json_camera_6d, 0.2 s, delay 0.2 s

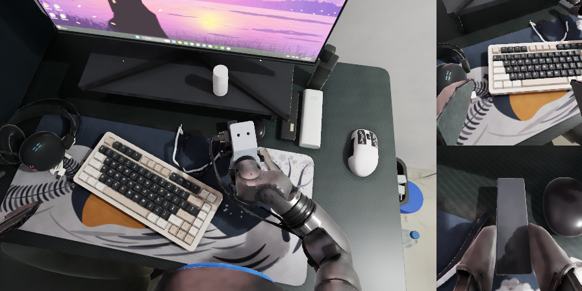R 42 -12 691, -14 -52 84, 98 -16 7, 25. L -320 71 451, 48 -41 77, 83 51 -24, 82. Camera 670, 0 -37 -93
{"right": {"position": [0.042, -0.012, 0.691], "rotation": [-0.101, -0.836, -0.539, 0.984, -0.163, 0.068], "gripper": 0.025}, "left": {"position": [-0.320, 0.071, 0.451], "rotation": [0.300, -0.752, -0.587, 0.825, 0.514, -0.236], "gripper": 0.082}}

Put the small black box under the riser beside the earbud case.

{"right": {"position": [0.036, -0.027, 0.701], "rotation": [-0.030, -0.843, -0.537, 0.999, -0.047, 0.017], "gripper": 0.000}, "left": {"position": [-0.320, 0.071, 0.451], "rotation": [0.301, -0.752, -0.587, 0.825, 0.514, -0.236], "gripper": 0.082}}
